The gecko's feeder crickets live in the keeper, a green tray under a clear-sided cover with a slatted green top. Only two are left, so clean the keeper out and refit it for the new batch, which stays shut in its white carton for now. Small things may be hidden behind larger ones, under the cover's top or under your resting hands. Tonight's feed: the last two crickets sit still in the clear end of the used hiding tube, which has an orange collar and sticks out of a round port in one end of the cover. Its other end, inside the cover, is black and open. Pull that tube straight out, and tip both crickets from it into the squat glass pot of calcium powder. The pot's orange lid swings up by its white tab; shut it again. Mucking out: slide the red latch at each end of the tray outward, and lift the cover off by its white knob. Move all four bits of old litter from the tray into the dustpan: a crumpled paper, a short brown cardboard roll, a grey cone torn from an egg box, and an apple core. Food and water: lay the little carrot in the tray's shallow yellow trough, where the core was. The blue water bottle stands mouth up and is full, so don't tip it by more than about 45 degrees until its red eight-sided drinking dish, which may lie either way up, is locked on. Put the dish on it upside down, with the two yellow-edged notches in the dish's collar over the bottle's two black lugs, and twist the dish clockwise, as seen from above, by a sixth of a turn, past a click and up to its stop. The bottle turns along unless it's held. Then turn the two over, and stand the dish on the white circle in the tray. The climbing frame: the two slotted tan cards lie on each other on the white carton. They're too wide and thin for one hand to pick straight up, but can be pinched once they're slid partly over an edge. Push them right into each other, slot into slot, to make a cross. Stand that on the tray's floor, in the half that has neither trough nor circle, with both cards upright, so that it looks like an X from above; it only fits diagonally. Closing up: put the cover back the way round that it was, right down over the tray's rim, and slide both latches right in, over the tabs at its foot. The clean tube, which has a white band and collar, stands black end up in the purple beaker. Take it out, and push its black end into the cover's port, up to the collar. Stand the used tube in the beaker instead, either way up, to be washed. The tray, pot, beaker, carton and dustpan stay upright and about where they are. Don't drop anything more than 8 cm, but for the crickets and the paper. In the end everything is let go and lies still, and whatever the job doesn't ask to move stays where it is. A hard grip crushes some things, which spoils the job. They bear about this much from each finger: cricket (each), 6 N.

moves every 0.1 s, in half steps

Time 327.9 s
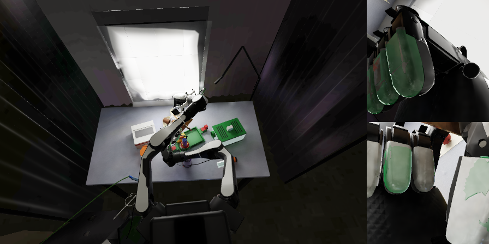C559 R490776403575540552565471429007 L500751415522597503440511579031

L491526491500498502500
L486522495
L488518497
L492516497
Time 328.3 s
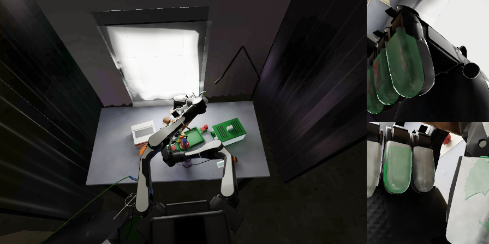C559 R490776403575540552565471429006 L499755414522598503440511579031

L494516496
L492518495
L492518495
L492512497
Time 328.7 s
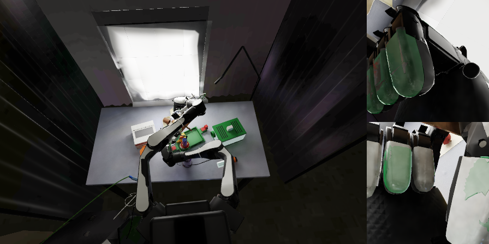C559 R490776403575540552565471429006 L499757413522598502440512579031

L494506500500500502468
L494502502500500502468
L496500502500500500479
hold
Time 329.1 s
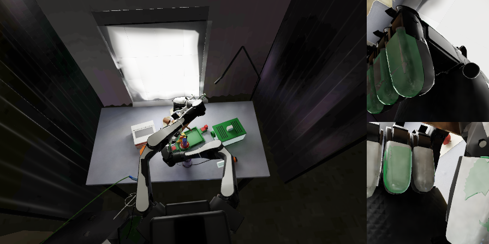C559 R490776403575540552565471429006 L498758413521598502439511579007

hold
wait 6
R500500500500500500530
R500502500500500500530
R493502489500498500523
